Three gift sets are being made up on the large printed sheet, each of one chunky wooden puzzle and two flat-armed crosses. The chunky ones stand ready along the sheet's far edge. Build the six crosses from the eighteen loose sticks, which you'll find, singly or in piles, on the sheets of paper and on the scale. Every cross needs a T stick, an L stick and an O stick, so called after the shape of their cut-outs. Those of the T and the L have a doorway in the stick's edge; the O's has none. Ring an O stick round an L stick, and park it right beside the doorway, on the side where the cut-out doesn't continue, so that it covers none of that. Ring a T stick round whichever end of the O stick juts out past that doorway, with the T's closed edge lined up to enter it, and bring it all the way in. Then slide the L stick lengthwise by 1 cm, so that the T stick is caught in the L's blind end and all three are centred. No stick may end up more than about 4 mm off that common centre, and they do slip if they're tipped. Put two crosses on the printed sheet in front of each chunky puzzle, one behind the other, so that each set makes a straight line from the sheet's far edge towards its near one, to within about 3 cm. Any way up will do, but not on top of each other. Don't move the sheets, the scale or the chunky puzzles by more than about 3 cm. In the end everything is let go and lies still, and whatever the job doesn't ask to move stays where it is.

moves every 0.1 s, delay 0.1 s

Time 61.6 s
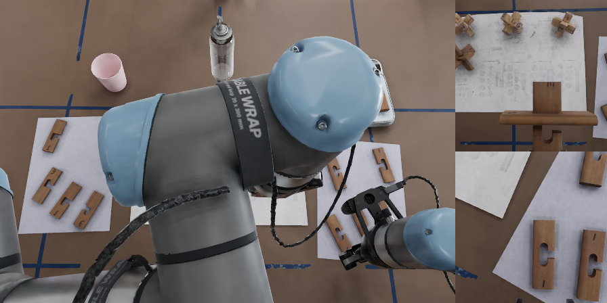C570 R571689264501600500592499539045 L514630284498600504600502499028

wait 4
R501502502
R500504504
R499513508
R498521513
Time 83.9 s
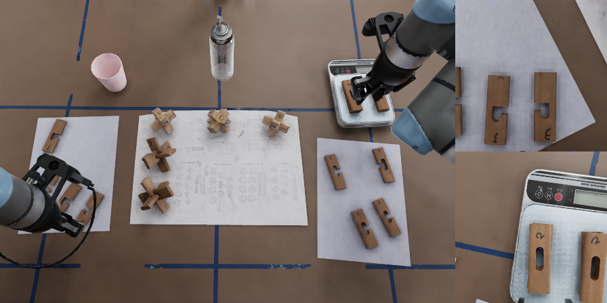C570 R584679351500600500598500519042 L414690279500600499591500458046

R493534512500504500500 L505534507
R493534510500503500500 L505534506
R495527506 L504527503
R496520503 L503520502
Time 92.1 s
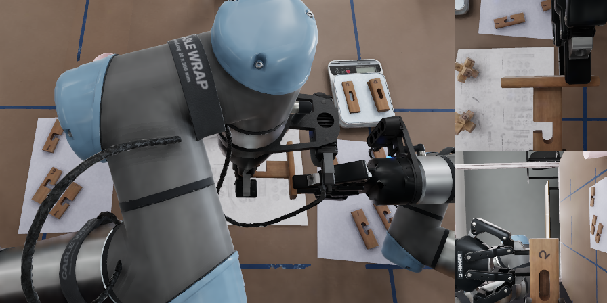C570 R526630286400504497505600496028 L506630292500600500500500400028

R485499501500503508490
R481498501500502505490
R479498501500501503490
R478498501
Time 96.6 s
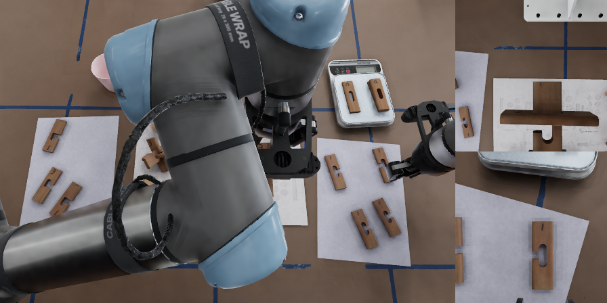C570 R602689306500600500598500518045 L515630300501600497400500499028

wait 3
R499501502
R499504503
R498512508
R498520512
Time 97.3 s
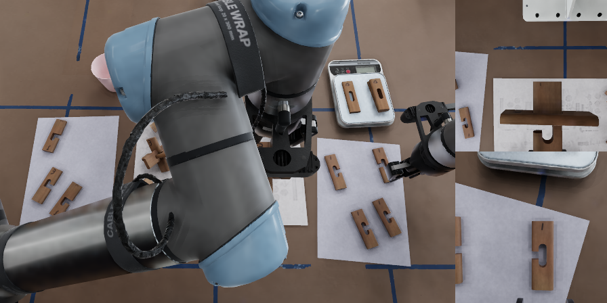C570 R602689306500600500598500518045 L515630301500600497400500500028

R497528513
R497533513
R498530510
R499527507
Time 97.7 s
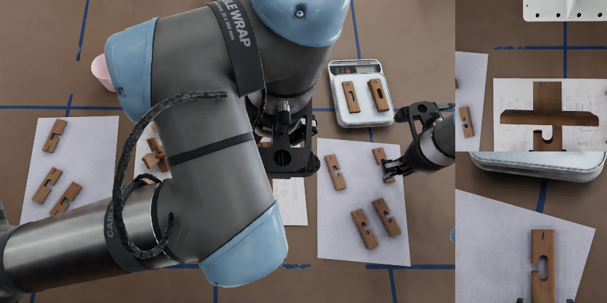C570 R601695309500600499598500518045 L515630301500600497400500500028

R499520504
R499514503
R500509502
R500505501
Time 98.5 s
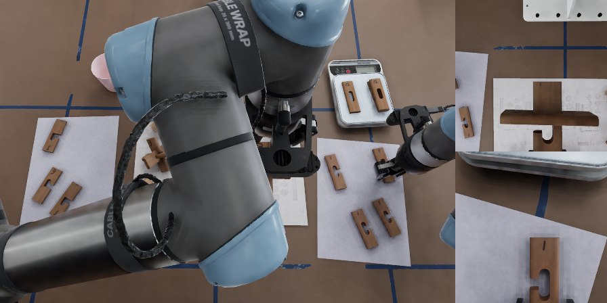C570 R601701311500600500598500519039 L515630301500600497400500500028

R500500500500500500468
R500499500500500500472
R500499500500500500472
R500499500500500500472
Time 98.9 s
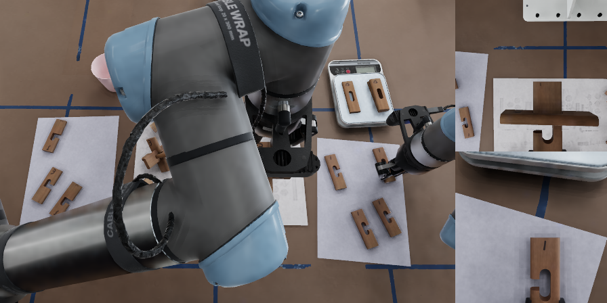C570 R601701311500600500598500519028 L515630301500600497400500500028

R500494500
R500489500
R493468498499495505490
R486449497498490509490
R468423492497477521490
R452403487496465531490
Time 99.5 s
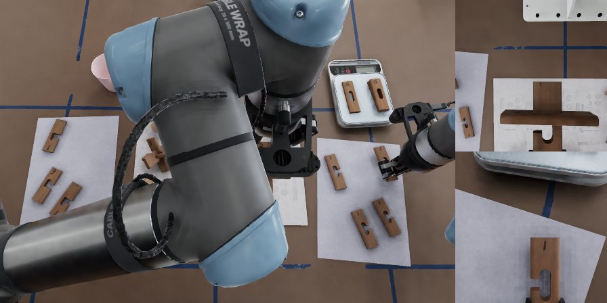C570 R599695310497600499597503523028 L515630301501600497400501500028

R438393483499455540490
R429387480502449547490
R425392478508447552490
R423397477513448555490
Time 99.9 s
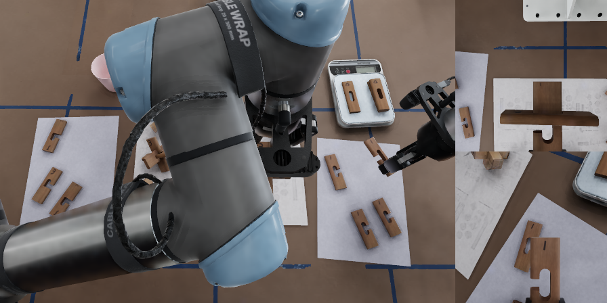C570 R585671307468594491579532552028 L515630301501600497400501500028

R425410477518452555490
R443433480517462545490
R445442479519465545490
R459458483516474536490
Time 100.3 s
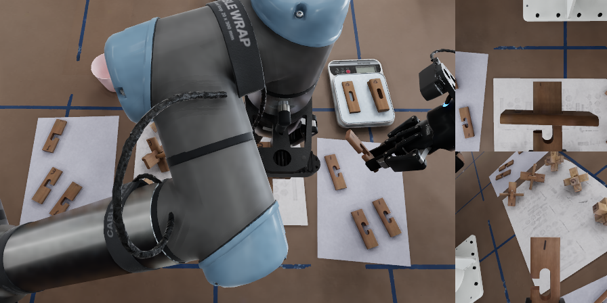C570 R566649302435574483534549580028 L515630301501600497400501500028

R452462483521475541490
R445464481525475547490
R436469479529477551490
R431473478531479554490
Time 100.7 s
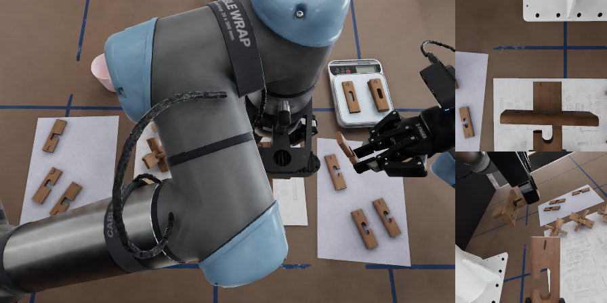C570 R554640298418552477499539592028 L515630300501600497400501500028

R434482478525484545490
R438490479519489535490
R450496483512493523490
R461500487507496513490
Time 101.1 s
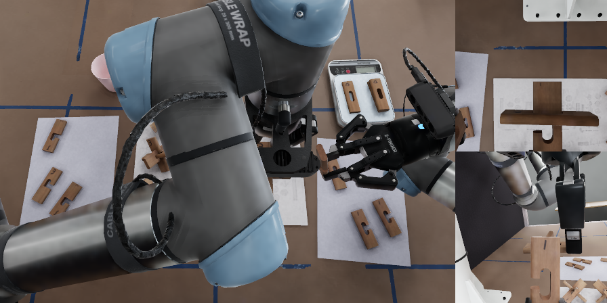C570 R538635293407523472475512596028 L515630300501600497400501500028

R474501492504498507490
R484501496502499503490
R491501498
R496500500
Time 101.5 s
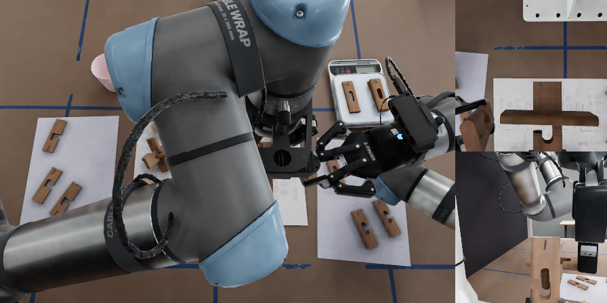C570 R531635290406517471471506596028 L515630300501600497400501500028

R498500500
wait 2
R498501500
R497501500
R496502500501501501490
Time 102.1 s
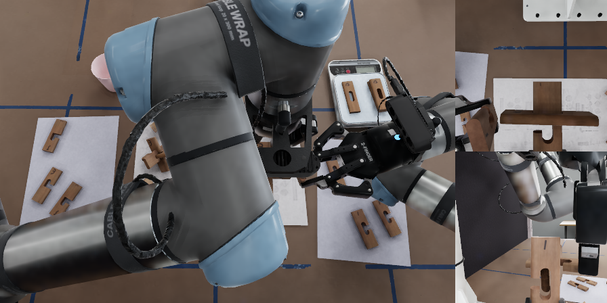C570 R530635290406517471471505596028 L515630300501600497400501500028

R495502500
R494502500
R495502499
R496502499
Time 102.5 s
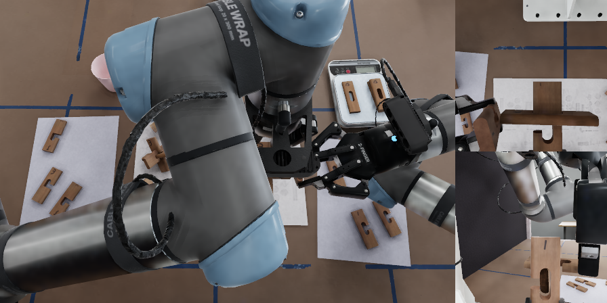C570 R529635290406516472472504596028 L515630300501600497400501500028

R497502498
R498503498
R499503498
R499503498500502501490
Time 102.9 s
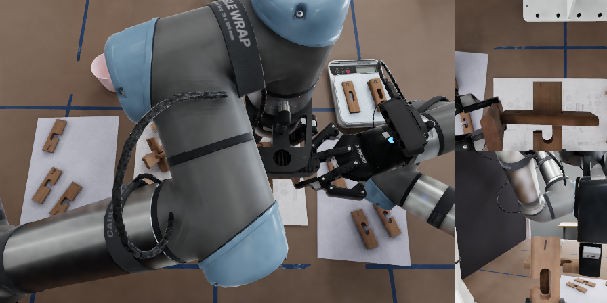C570 R528636290405516472472504596028 L515630300501600497400501500028

R499503498501503502490
R499502498501506503490
R499501498501508505490
R498500498501509505490
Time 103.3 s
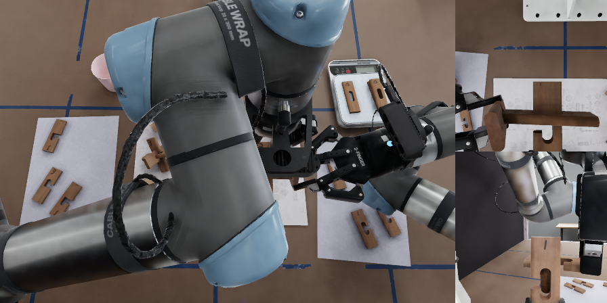C570 R528636290405515473474504596028 L515630300501600497400501500028

R498500498501510506490
R497500498501510506490
R497500498501510506490
R498500499501508505490
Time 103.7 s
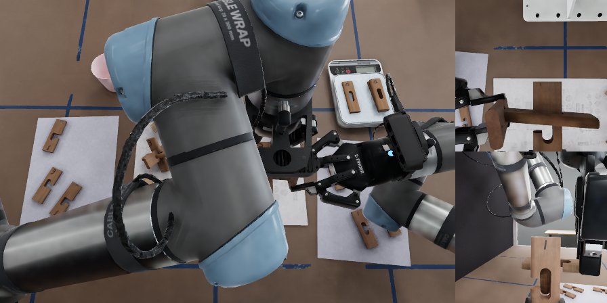C570 R527637289402510482482501598028 L515630300501600497400501500028

R498500499501507504490
R499500499501504503490
R500500499501503502490
hold
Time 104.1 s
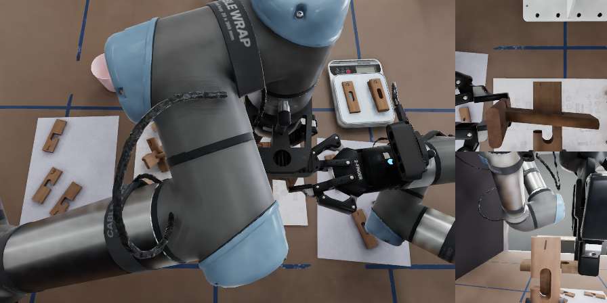C570 R526637289401507488488500599028 L515630300500600497400500500028

hold
hold
hold
hold
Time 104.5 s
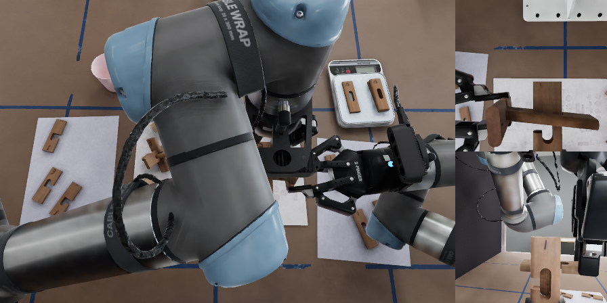C570 R526637289401506489489499599028 L515630300501600497400501500028

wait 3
R499500500500502501490
R499500501500505502490
R497499501500511504490
R496500501501516507490
R494500501501516507490
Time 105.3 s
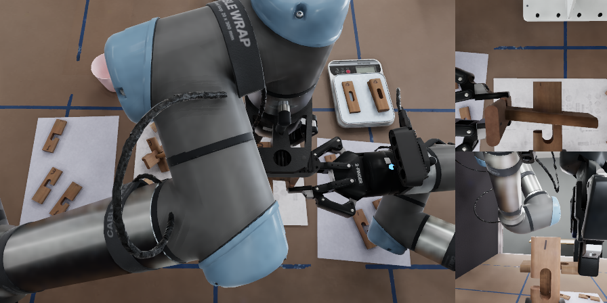C570 R526636289400504493493499600028 L515630300501600497400501500028

R493500501501514507490
R488500502501507504490
R484500503501500502490
R483499503501496501490
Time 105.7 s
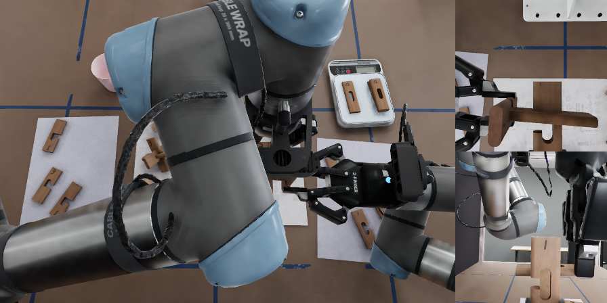C570 R524636289400499504504498600028 L515630300501600497400501500028

R483500503501494500490
R487500503500496499490
R489500502
R491500502
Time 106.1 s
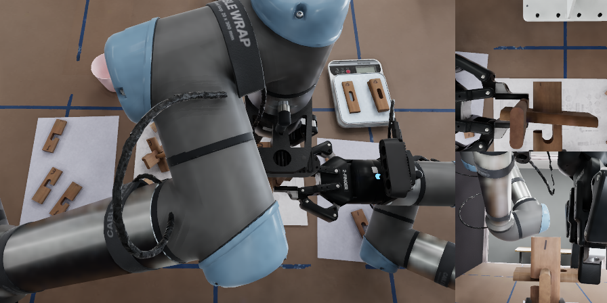C570 R520636289400498501501498600028 L515630300501600497400501500028

R491501502
R493500501
R493500501
R495500501
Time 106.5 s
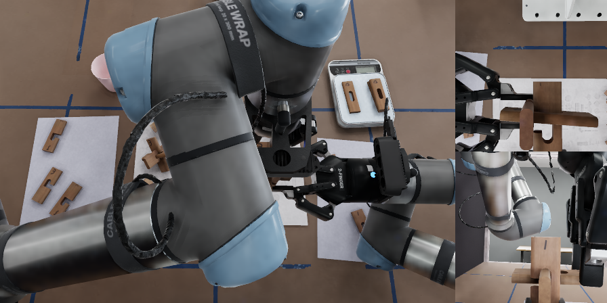C570 R519636290400499500500498600028 L514630301500600497400500500028

R497500500
R498500500
hold
hold
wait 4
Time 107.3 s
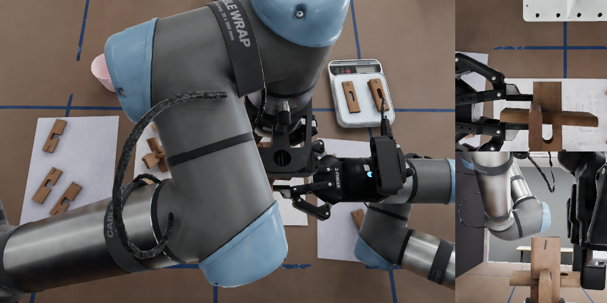C570 R517636290400499500500498600028 L515630300501600497400501500028

R498500500
R496500500
R492500500500499501490
R490500500
R490500500
R492500499
R495500499 L500500498
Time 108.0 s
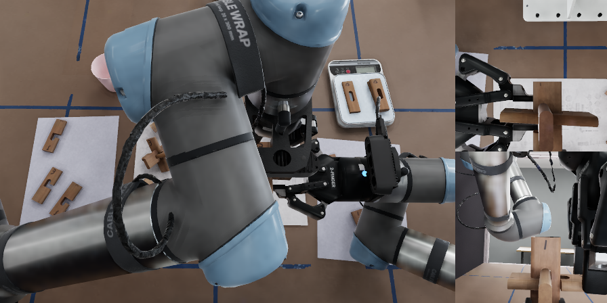C570 R515636290400499500500498600028 L515630300501600497400501500028

R497501499 L500500496
R499501500 L500500494
L500501492
L500501492
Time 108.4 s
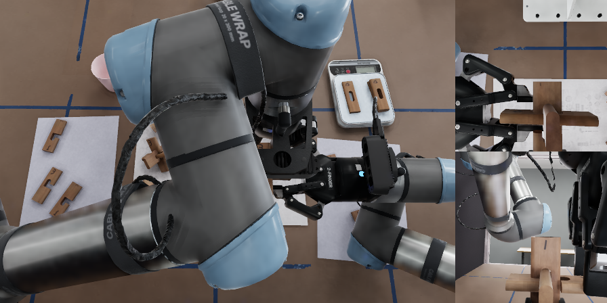C570 R514636290400498499499498600028 L515630300500600497400500500028

L500501493
L500501495
L500501496
R500500500500500499514 L500501497
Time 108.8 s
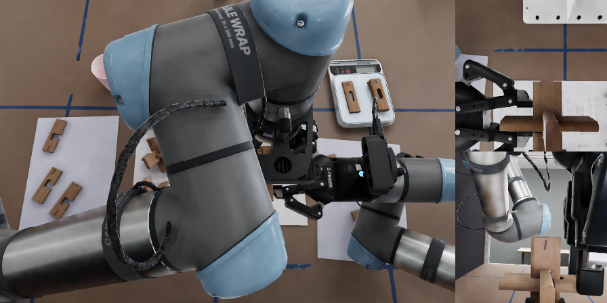C570 R514636290400498499499498600028 L515630299500600498400500500028

R501500500500500499512 L500501498
R509500500500500499512
R518500501500500500512
R522496501500500495495
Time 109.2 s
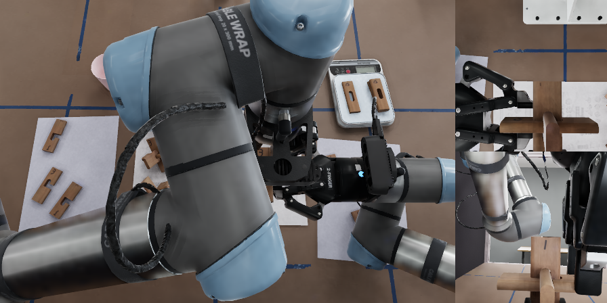C570 R514636289400499499499498600035 L515630298500600498400500500028

R524492501500500490483
R519487501500501482484
R514482500500501476484
R509481500500501475495
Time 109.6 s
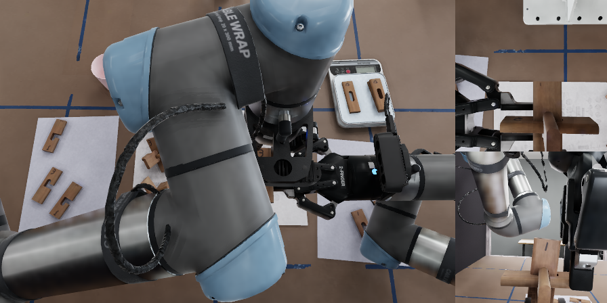C570 R519635290400506499499498600027 L515630298501600497400501500028

R506481500500501475500
R505486500500501482500
R504490500500501488500
R503494500500500493476
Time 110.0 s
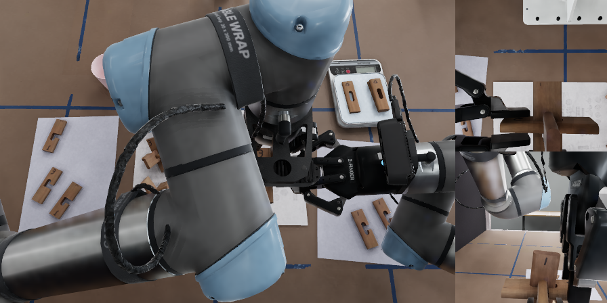C570 R520631290403526500500498600024 L515630298501600497400501500028

R502497500500500497476
R502498500500500499476
R502499500
R502499500500500500488
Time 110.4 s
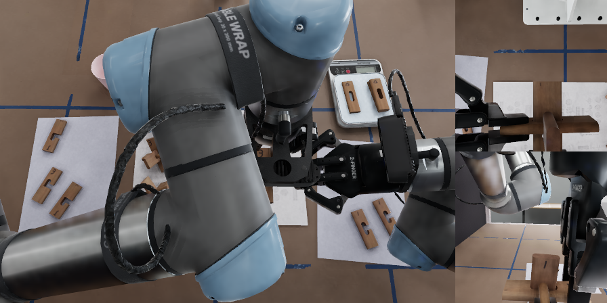C570 R521630289405530500500499600011 L515630298501600497400501500028

R501499500500500500490
R501499500500500500490
R500499500500500500490
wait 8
L499499500500500500518
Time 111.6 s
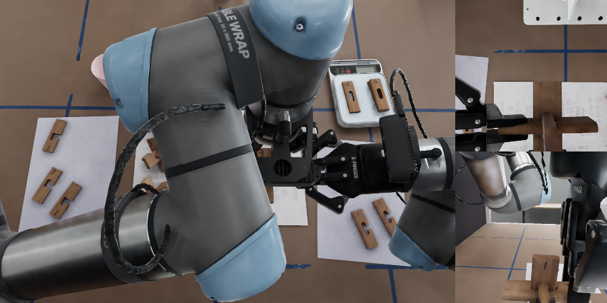C570 R521630289405530500500499600010 L515630298501600497400501500028

L499499500500500500518
L499498501500500500518
L499496501500500500518
L499488505500500500518
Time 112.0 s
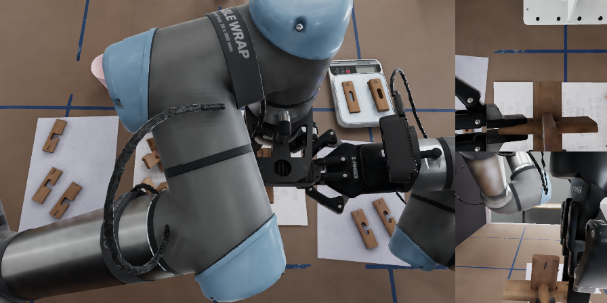C570 R521630289405530500500499600010 L515630298501600497400501500035

L499480508
L490476509500493500500
R500501501 L480475508500487500500
R496503506504501497490 L458483502500472500500
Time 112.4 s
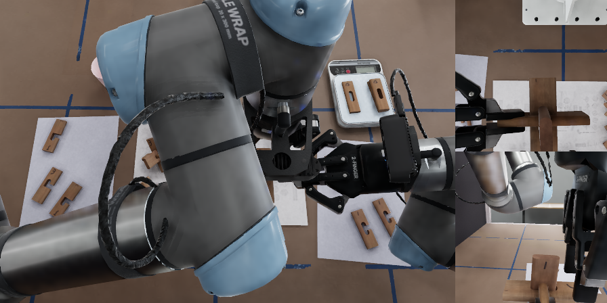C570 R521630289405530500500499600010 L513627299500600497400500498046

R492506512508502494490 L439491497501459501500
R483516523517504487490 L421503492500449501500
R476523532524505482490 L411511489501442501500
R470540539529505476490 L405519488500438501500
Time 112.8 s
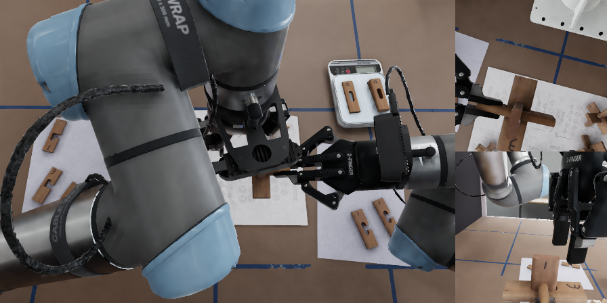C570 R519632293406535504501492600010 L501625299500600498405500469046

R466553544533504473490 L402524487500436501500
R465571547534503469490 L401531486500435501500
R464585548534502467490 L401536486500435501500
R464601548532501465490 L401543485501435501500
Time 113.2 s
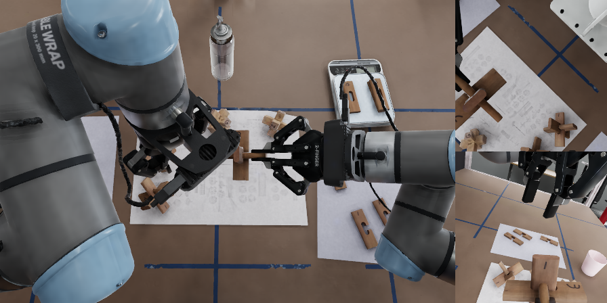C570 R512643303416551519501466594010 L477631296500600498434499425046

R465612547530500465490 L401548485501435501500
R470610540525499469490 L401555485501435501500
R474604533521498473490 L400560486501435501500
R482583522514498481490 L403564486501436501500
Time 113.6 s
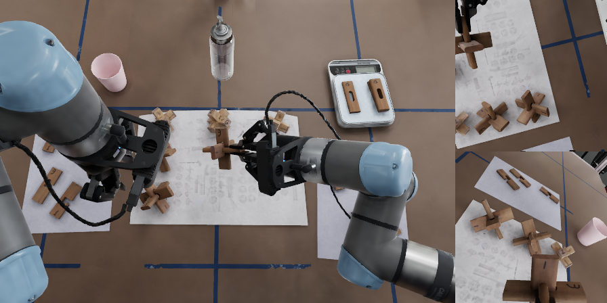C570 R503669315433565535490445583010 L454642292500600498482499402046

R488565513509499487490 L405567486501438501500
R493545506505499493490 L405574485501438500500
R496530502502499496490 L404580485501437500500
R497518500 L404587485501437500500
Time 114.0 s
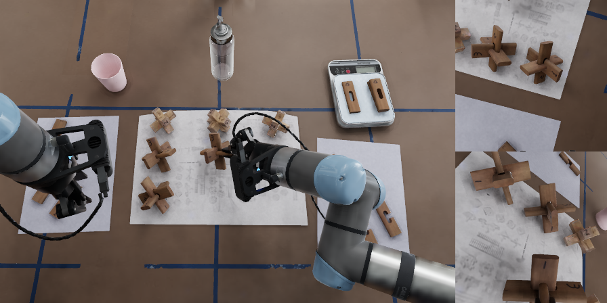C570 R500686320441570541481439577010 L431659289500600499535499406046

R498511499 L404591485500438500500
R498506499 L418580487500447500500
R499503498 L432567489500457500500
R499502498 L453546492500471500500
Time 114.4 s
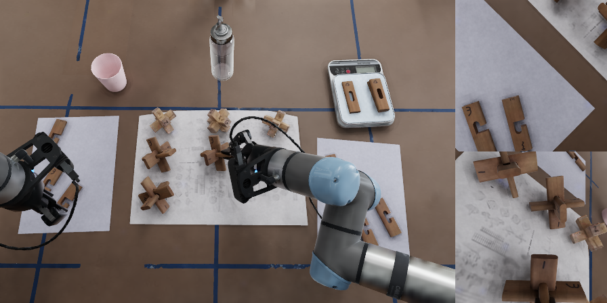C570 R500689320442571541480439577010 L409680286500600500576500435046

R499501498 L471528495500482500500
R499501498500500500522 L484515497500491500500
R499500498500500500522 L492508499500495500500
R499500499500500500522 L496504499
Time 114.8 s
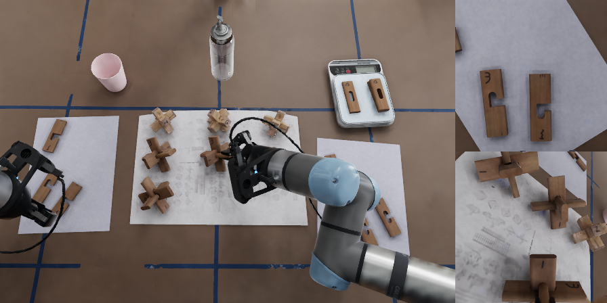C570 R500690320442571541480439577010 L400688284500600500587500451046

R499499500500500500522 L498502500
R500499500500500500515
hold
hold
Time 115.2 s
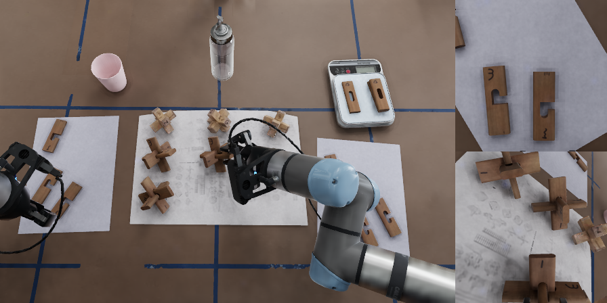C570 R500690319442571541480439577032 L399689284500600500588500452046

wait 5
R503498499
R505495498
R510485493
R516476490
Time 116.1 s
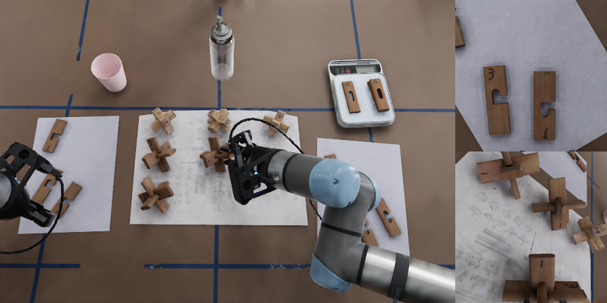C570 R500689319442571541480439577032 L399689284500600500588500452046

R527464491496505501500
R536454494491509501500
R556453508479522501510
R573454521467534501510
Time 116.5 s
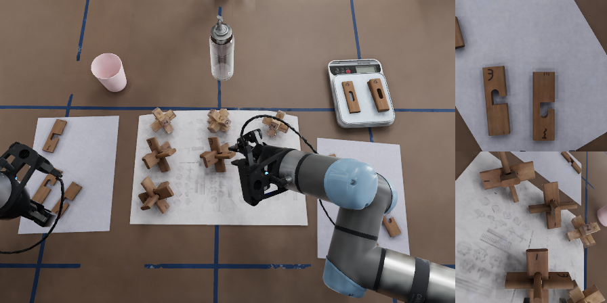C570 R506682317443572540483442580032 L399689284500600500588500452046

R592462535457548501510
R606469544450559500510
R613480548450567498500
R615488550452572496500
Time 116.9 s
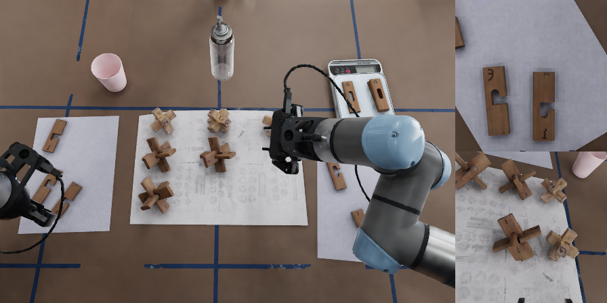C570 R526672324456584532514471595042 L399689284500600500588500452046

R615500550456575493500
R614508551460576490500
R611519550465577487500
R609527550469576484500
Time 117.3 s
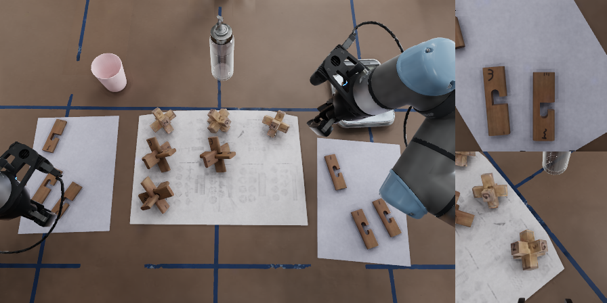C570 R554672336477596518567502574042 L399689284500600500588500452046

R592527542476565485500
R575525534482553486500
R550517523489536490500
R531510514494522494500
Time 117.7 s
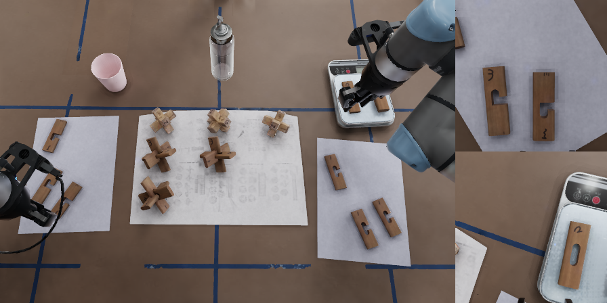C570 R577679347496600504596503526042 L399689284500600500588500452046

R516505508497512497500
R508502504499506499500
R503501503
R501500502
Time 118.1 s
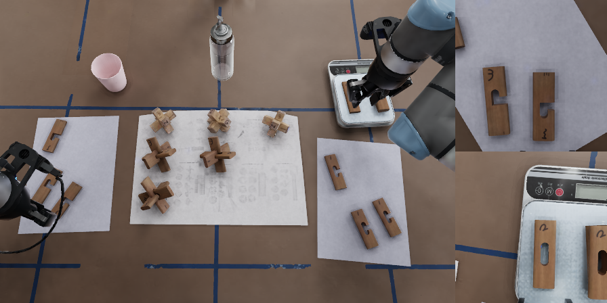C570 R583680349500600500599500513042 L399689284500600500588500452046

hold
hold
hold
hold
